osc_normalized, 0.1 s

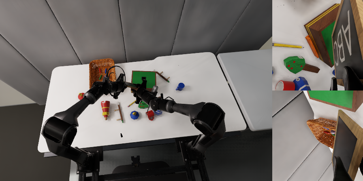R 358 2 190, 73 44 -52, -68 38 -63, 28. L 364 58 210, 46 -45 -77, 69 -37 63, 6. Camera -80 21 982, 47 -3 -88, -9 -100 -1

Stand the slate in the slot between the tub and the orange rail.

[-0.034, -0.021, 0.029, -0.001, -0.007, 0.006, 0.41, 0.000, 0.000, 0.000, 0.000, 0.000, 0.000, 1.00]
